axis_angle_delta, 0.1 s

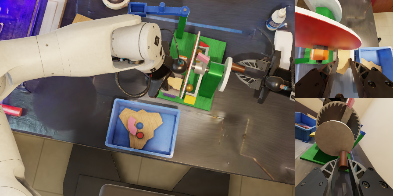R 465 -186 109, 27 90 -33, 86 -8 50, 21. L 387 -14 124, -1 -36 -93, -100 4 0, 33. Camera 107 1 1068, 23 4 -97, 18 -98 0

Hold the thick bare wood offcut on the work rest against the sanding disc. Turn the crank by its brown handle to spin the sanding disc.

right gripper: 0.0
left position: 0.0 -0.3 -0.1; rotation: 0.45 0.72 0.53 0.2; gripper: 0.0
